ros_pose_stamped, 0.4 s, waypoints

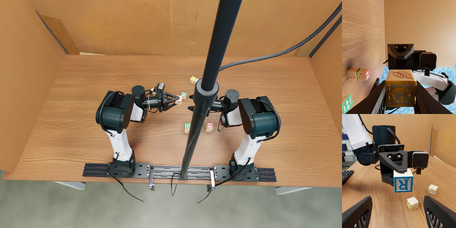R 292 -38 170, 13 99 -1, 99 -13 -3, 60. L 305 31 167, 13 -99 -1, 2 0 100, 29. Camera -196 30 930, 49 3 -87, 3 -100 -1
right_pose: {position: {x: 0.2922, y: -0.0382, z: 0.1697}, orientation: {x: -0.540, y: -0.461, z: -0.521, w: 0.473}}
right_gripper: {position: 0.0596}
left_pose: {position: {x: 0.3049, y: 0.0311, z: 0.1673}, orientation: {x: 0.707, y: 0.053, z: 0.041, w: 0.704}}
left_gripper: {position: 0.0293}

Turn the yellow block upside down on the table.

right_pose: {position: {x: 0.2972, y: -0.0277, z: 0.1715}, orientation: {x: -0.535, y: -0.467, z: -0.524, w: 0.470}}
right_gripper: {position: 0.0595}
left_pose: {position: {x: 0.3022, y: 0.0309, z: 0.1699}, orientation: {x: 0.707, y: 0.046, z: 0.034, w: 0.705}}
left_gripper: {position: 0.0000}
